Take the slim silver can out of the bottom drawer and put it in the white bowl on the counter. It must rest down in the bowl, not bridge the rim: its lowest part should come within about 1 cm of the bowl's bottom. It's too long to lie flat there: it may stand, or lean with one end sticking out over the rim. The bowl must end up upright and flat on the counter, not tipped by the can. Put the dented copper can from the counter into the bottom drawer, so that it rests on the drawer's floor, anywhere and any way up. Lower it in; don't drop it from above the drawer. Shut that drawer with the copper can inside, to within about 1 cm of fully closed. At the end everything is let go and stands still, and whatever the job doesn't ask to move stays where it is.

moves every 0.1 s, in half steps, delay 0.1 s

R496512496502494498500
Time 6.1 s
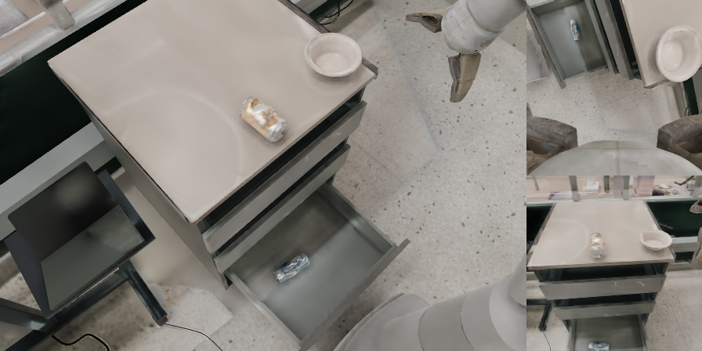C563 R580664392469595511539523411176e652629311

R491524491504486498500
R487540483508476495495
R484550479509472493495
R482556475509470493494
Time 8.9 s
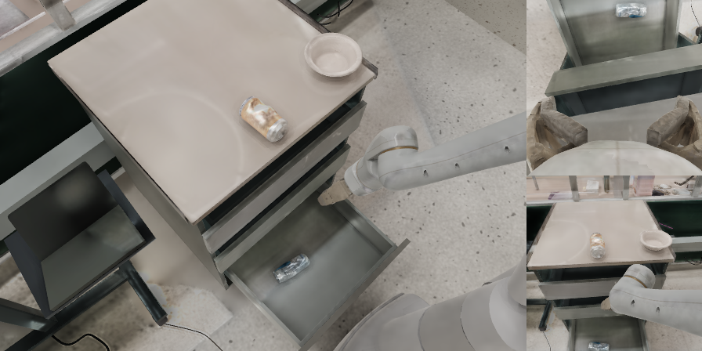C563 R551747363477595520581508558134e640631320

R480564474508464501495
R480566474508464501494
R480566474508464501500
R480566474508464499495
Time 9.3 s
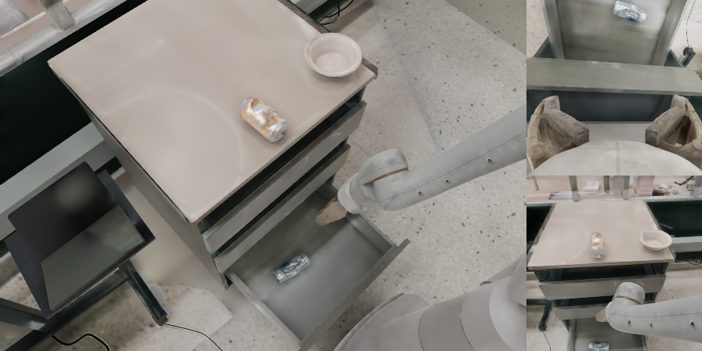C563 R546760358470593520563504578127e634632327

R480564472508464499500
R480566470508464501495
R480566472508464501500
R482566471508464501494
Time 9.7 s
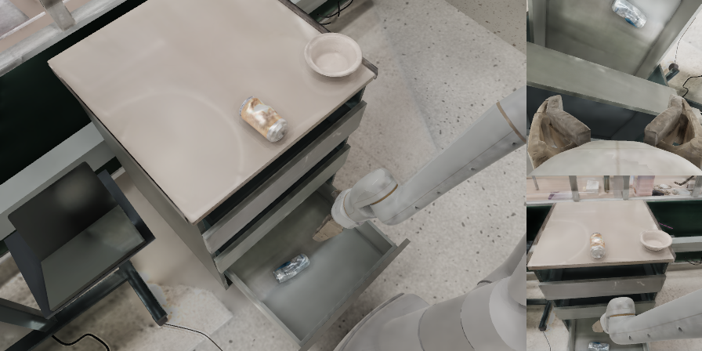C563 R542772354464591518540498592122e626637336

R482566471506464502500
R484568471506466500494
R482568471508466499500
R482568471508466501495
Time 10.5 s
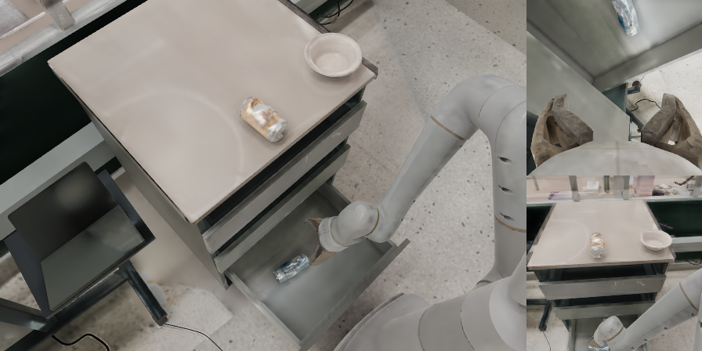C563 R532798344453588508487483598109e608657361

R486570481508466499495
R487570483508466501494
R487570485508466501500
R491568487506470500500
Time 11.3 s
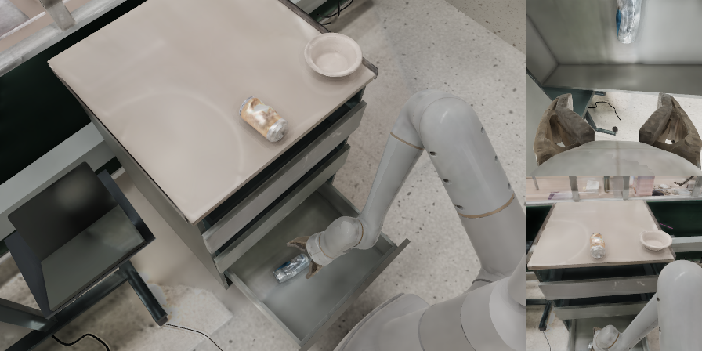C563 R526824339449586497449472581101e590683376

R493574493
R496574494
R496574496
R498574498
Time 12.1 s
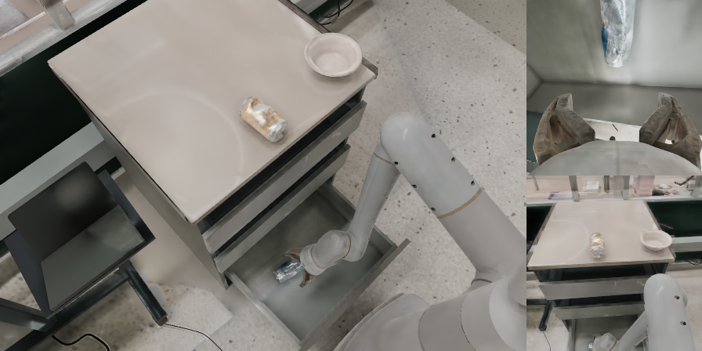C563 R523850338450586497449473582101e584711384

R502538502
R502530500
R500520500
R500518500
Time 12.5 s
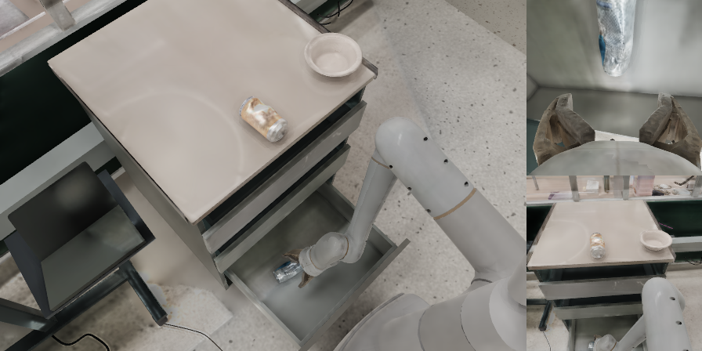C563 R523856339450586497449473582101e583717384

R500516500
R500516500
R500512500
R500512500
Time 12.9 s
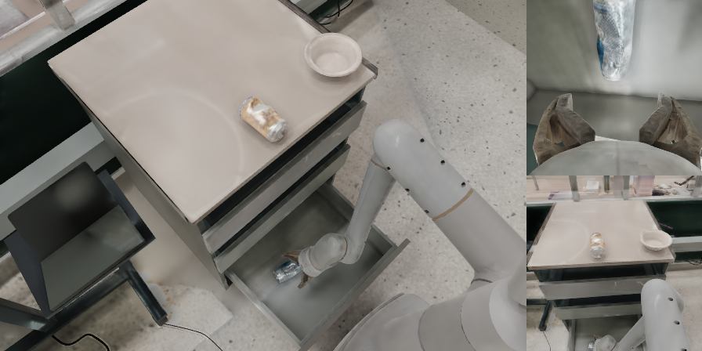C563 R523859339450586497449473582101e583720385

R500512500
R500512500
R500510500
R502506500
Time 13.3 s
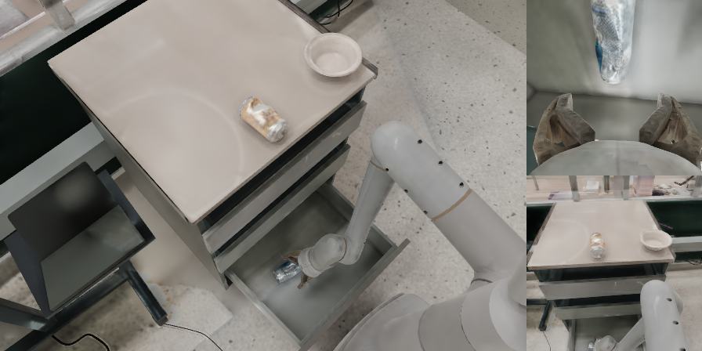C563 R523861339450586497449473582101e582722385

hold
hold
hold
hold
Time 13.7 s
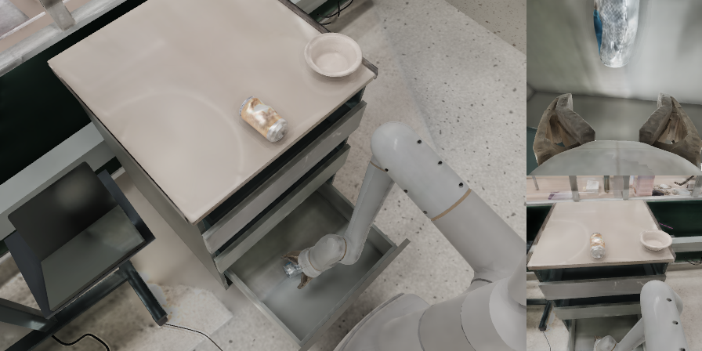C563 R523861339450586497449473582101e582722385

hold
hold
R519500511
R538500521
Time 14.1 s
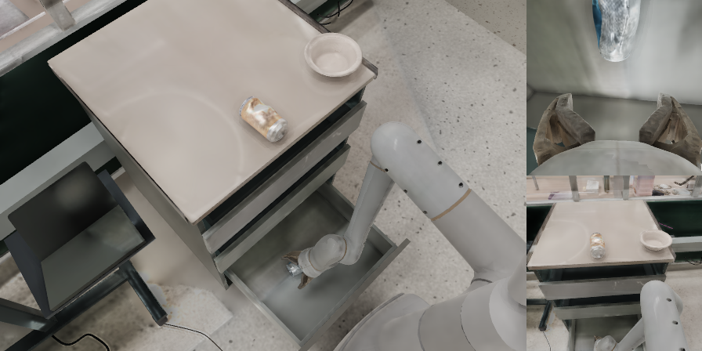C563 R523861339450586497449473582101e582722385

R553506532500500502500
R553510536
R539536533
R516552525
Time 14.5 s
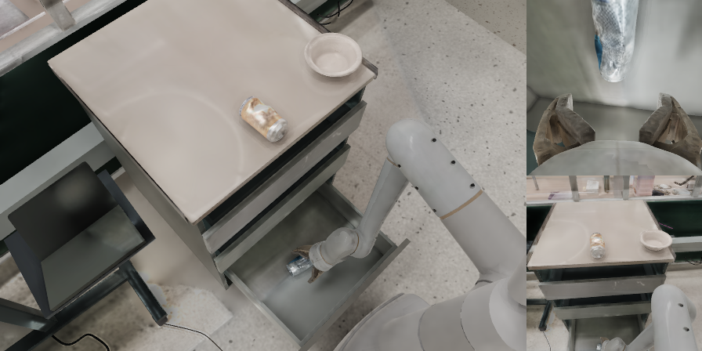C563 R533864345449586496448472581101e593723387

R505538510
R500534506
R497534508
R498534504
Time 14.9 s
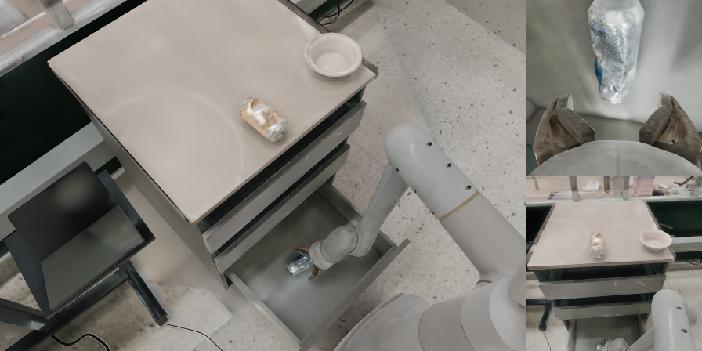C563 R533871348449586497449472581101e595729387

R496528504
R498518502
R498514502
R498514502
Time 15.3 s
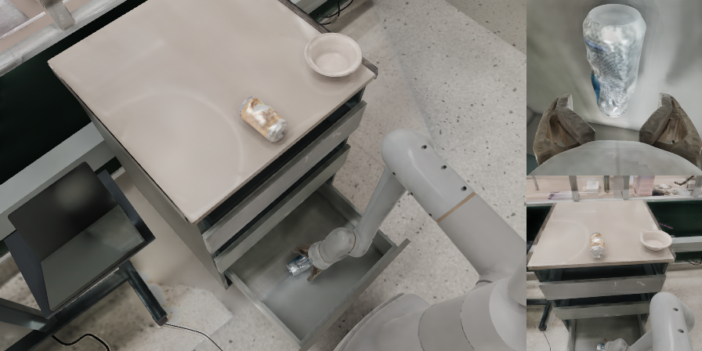C563 R533877349449586497449473581101e595734387

R498512500
R498510500
R498510500e510512499
R498510502e512512499
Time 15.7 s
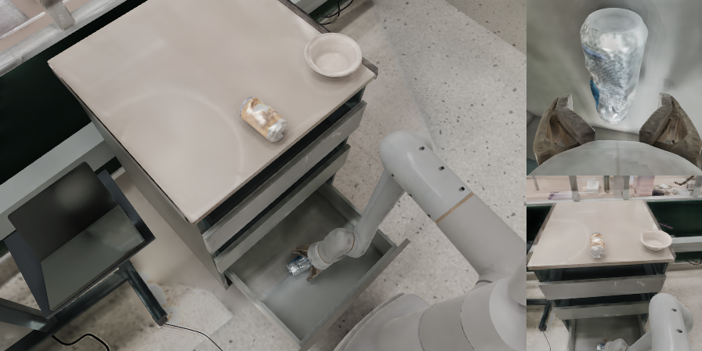C563 R533879349449586497448472581101e594737387

R498510502
R498506500
R500502498498500500460
R500500498498498500460
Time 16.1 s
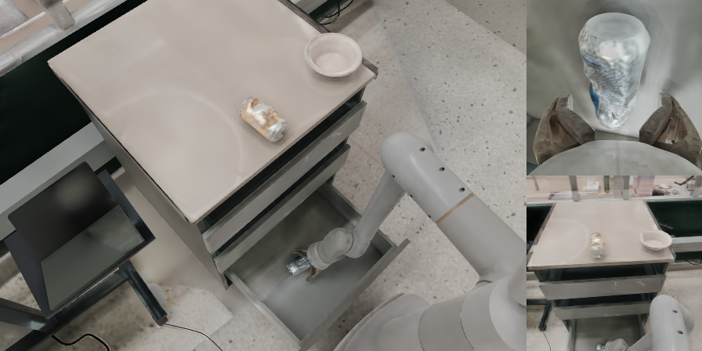C563 R532881350449586497449473581101e596739387

R500500502500500500460
R498500502502500500460
R498500502500500500460
R498498498500500500460
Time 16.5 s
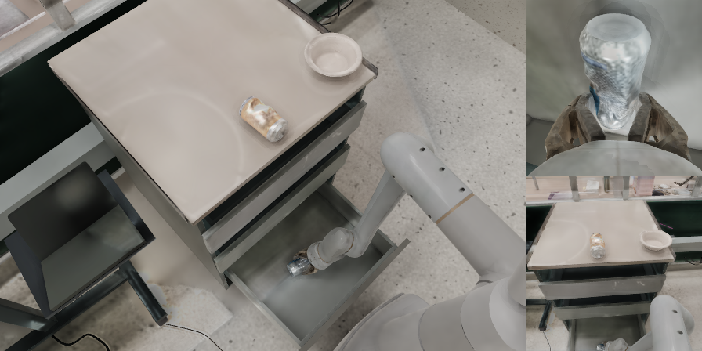C563 R532881350449586496448473581048e596739387

R500500500500500500460
R500500500500500500460
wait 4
R502478496
R503456492
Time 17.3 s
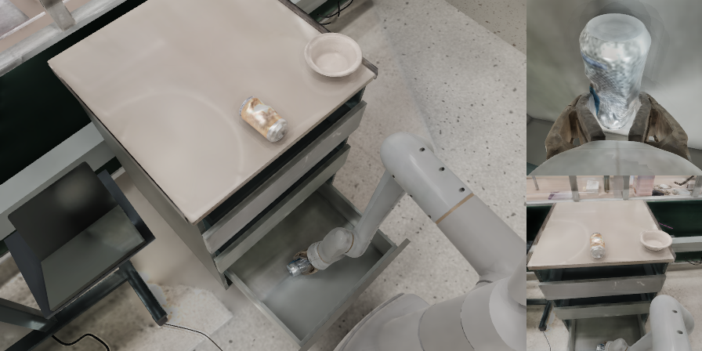C563 R533880349449586496448473581047e596737387

R505422492
R511400489
R516386499
R520382504
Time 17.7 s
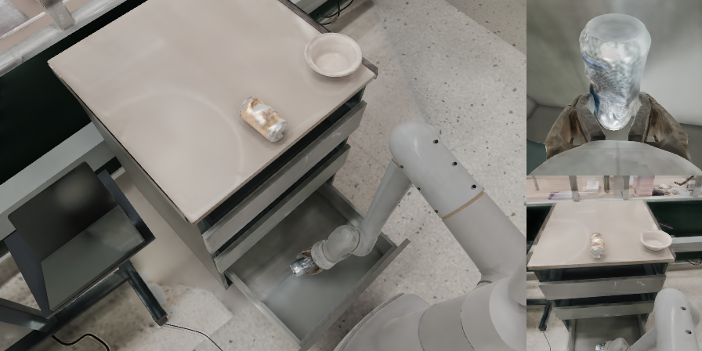C563 R535864346449586496448474581047e598723387

R528386522500516504490
R535390533496530504490
R543394541496534504490
R540392547498532504490
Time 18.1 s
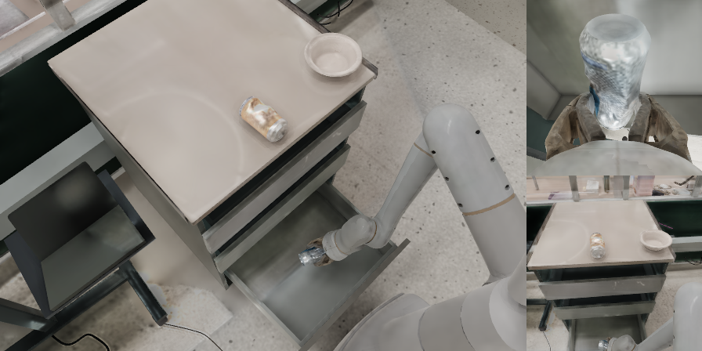C563 R542842350448585501460475588047e610702384

R540392545496530504490
R536390543498530504490
R533388541498530502490
R531386538498528504490
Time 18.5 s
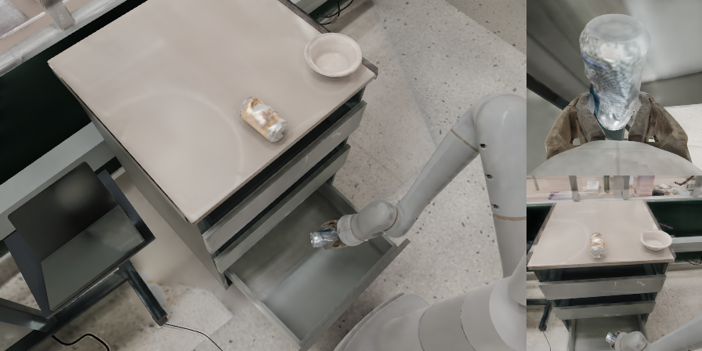C563 R550821358448585510483478596047e627681374

R527384536498526504490
R527386534498526502490
R521382534500524502490
R520382530500524504490
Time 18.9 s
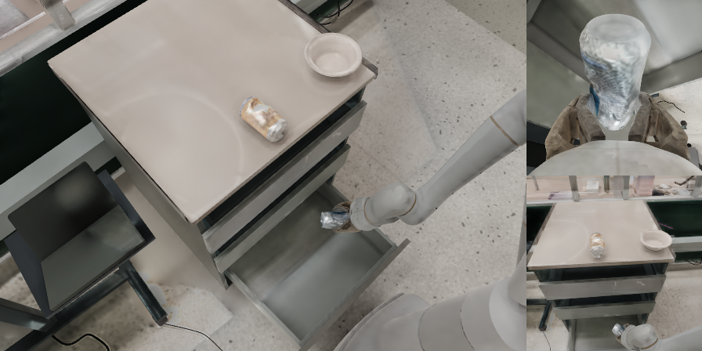C563 R556798364449584517503482598047e636658356

R520380530500524504490
R522382530500526502490
R518380531502526502490
R514378529500526504490
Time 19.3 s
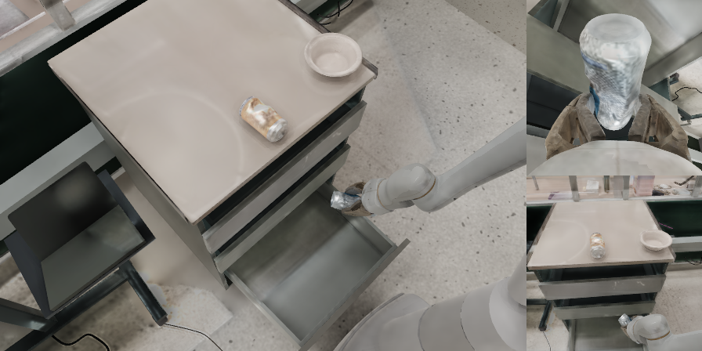C563 R561775369452584525523485596047e641638333

R512384527500524502490
R501424516504512502490
R495428514502510504490
R505442512498512502490
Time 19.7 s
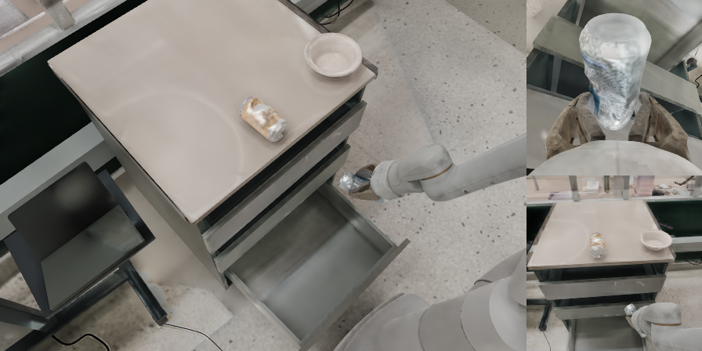C563 R563758373455584531536486592047e643628315

R507416515498518506490
R514394521498524504490
R514380527498528506490
R514380527498530506490
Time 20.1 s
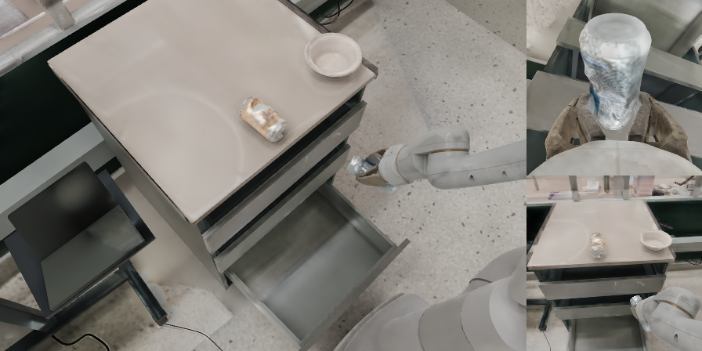C563 R567739376460585535551489585047e654628304

R518382527498528504490
R518382525498528506490
R520384524496530506490
R520386524496528504490
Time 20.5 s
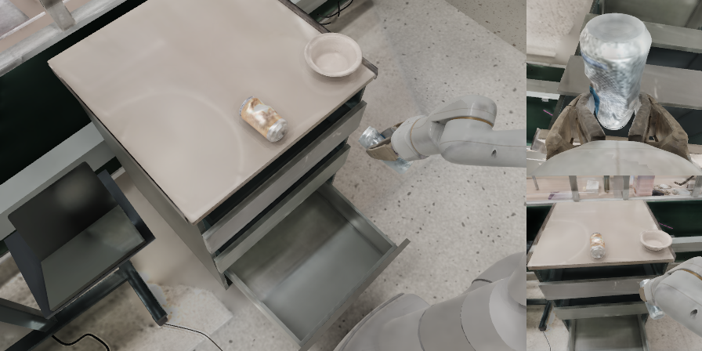C563 R570716381467585541568492573047e661630295

R513388533496530504490
R507388540496532506490
R498402554496534504490
R491412563494536504490
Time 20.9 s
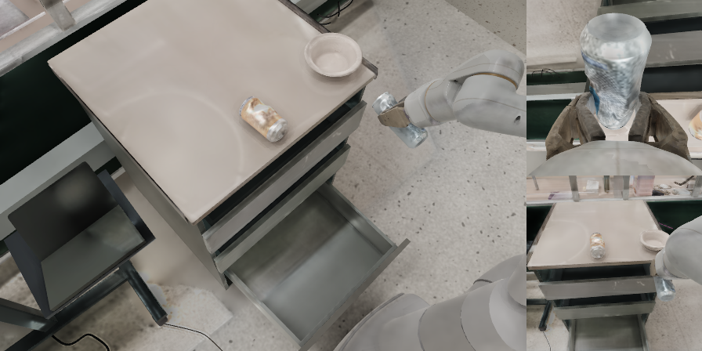C563 R573692388474585545583496555047e661629295

R479436564500522506490
R473454562508510505490
R475470560510504505490
R471478559511500507490
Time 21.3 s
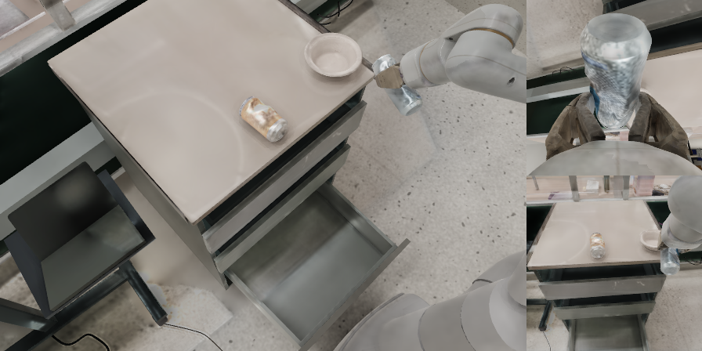C563 R569679401478583551591498542047e655628304

R469486561512500505490
R467492563512500505490
R463500561510500505490
R465502561508502505490
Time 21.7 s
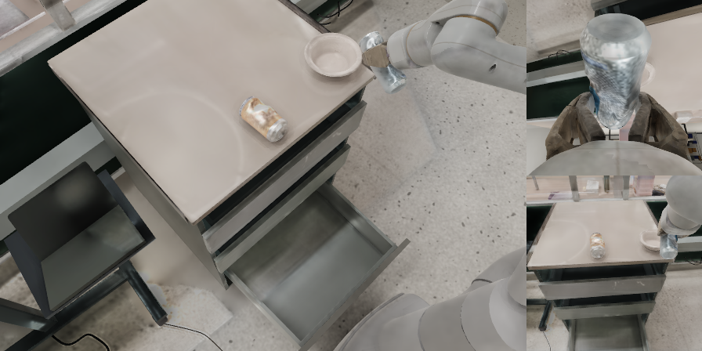C563 R562675414474577559591498542047e650628310

R463506559508500503490
R463510559510500503490
R461512559508500503490
R463512559508500503490
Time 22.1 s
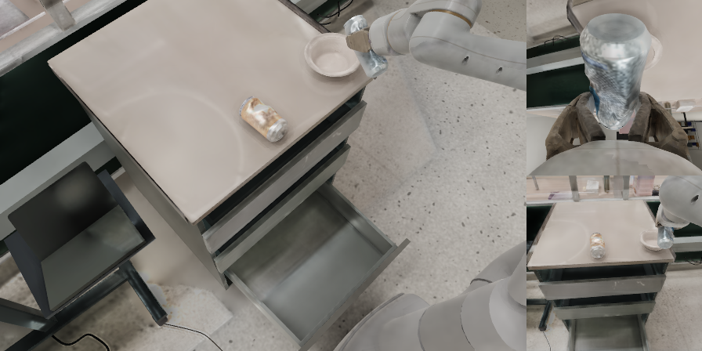C563 R555675426472571564591498542047e644629318

R463512559508500505490
R464512555508500503490
R479508536
R480508530504500502490
